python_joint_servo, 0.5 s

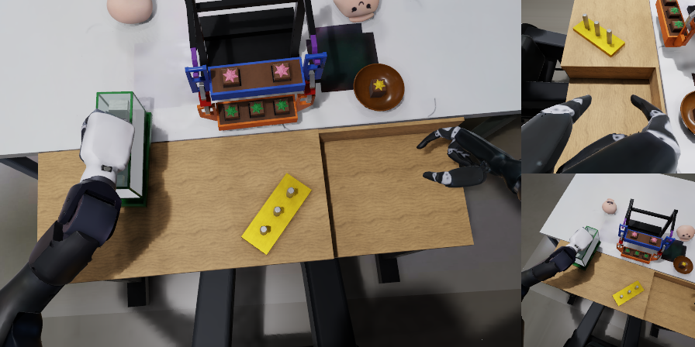R joints -74 -78 100 -8 59 -3 -2, 426 -279 170, -5 74 -67, 100 5 -2, 42, tips -3 90 170, -5 151 186, -15 93 120, -33 96 122, -55 97 120. L joints -42 46 -34 -15 66 7 -56, 515 269 141, 28 41 -87, 89 -46 6, 24, tips -1 111 158, 0 159 167, 8 104 106, 27 105 107, 46 109 109. Camera 223 20 1014, 23 -2 -97, -7 -100 0
right.servo_j([-1.284, -1.365, 1.754, -0.141, 1.026, -0.053, -0.029])
right.gripper.move(0.042)
right.move_thumb(-0.003, 0.090, 0.170)
right.move_index(-0.005, 0.151, 0.186)
right.move_middle(-0.015, 0.093, 0.120)
right.move_ring(-0.033, 0.096, 0.122)
right.move_little(-0.055, 0.097, 0.120)
left.servo_j([-0.738, 0.811, -0.599, -0.270, 1.159, 0.122, -0.984])
left.gripper.move(0.024)
left.move_thumb(-0.001, 0.111, 0.158)
left.move_index(0.000, 0.159, 0.167)
left.move_middle(0.008, 0.104, 0.106)
left.move_ring(0.027, 0.105, 0.107)
left.move_little(0.046, 0.109, 0.109)

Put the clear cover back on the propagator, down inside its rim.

right.gripper.move(0.046)
right.move_thumb(-0.004, 0.091, 0.169)
right.move_index(-0.005, 0.150, 0.186)
left.servo_j([-0.760, 0.827, -0.592, -0.276, 1.118, 0.104, -1.004])
left.gripper.move(0.000)
left.move_thumb(-0.001, 0.110, 0.158)
left.move_index(0.000, 0.158, 0.167)
